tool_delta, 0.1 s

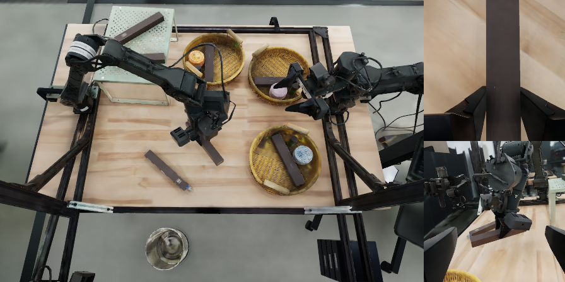R 212 653 376, -95 -1 -31, -31 16 94, 81. L -25 794 289, 17 90 -39, -81 -9 -58, 27. Camera 854, 0 94 34, 100 0 0

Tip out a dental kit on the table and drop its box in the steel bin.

L512490502495507517495
